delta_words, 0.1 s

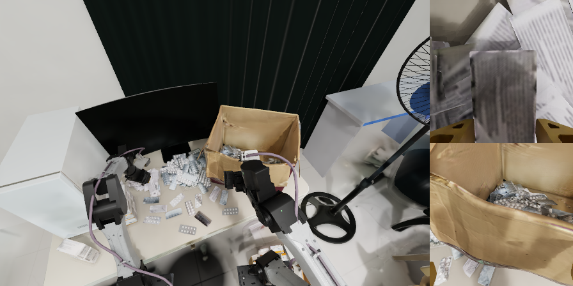R 89 551 374, -12 52 85, 99 2 12, 94. L -400 834 526, 8 97 25, 97 -1 -25, 40. Camera 875, -2 73 68, 100 2 0

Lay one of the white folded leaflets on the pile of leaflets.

R right 0 tipaway 0 open 1 L left 1 up 4 away 4 tipaway 1 cw 1 close 10
